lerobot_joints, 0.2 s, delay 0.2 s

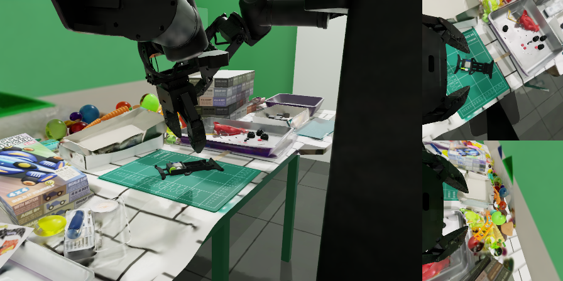R joints -10 -25 27 -100 -64 52 -19, 430 -51 122, 43 47 -77, 26 -88 -39, 95. L joints 16 26 -41 -116 -66 33 -68, 191 71 50, 4 -24 -97, -98 17 -8, 95. Camera -387 486 307, 73 -61 -30, -64 -77 0
{"right_j1.pos": -9.8, "right_j2.pos": -24.9, "right_j3.pos": 26.8, "right_j4.pos": -99.8, "right_j5.pos": -64.1, "right_j6.pos": 51.9, "right_j7.pos": -19.3, "right_grip.pos": 100, "left_j1.pos": 16.0, "left_j2.pos": 25.9, "left_j3.pos": -41.2, "left_j4.pos": -115.9, "left_j5.pos": -65.9, "left_j6.pos": 32.9, "left_j7.pos": -68.2, "left_grip.pos": 100}

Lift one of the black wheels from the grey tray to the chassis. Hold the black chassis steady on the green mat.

{"right_j1.pos": -13.6, "right_j2.pos": -27.6, "right_j3.pos": 33.4, "right_j4.pos": -93.6, "right_j5.pos": -83.2, "right_j6.pos": 48.0, "right_j7.pos": -35.3, "right_grip.pos": 100, "left_j1.pos": 16.0, "left_j2.pos": 25.9, "left_j3.pos": -41.2, "left_j4.pos": -115.9, "left_j5.pos": -65.9, "left_j6.pos": 32.9, "left_j7.pos": -68.2, "left_grip.pos": 100}
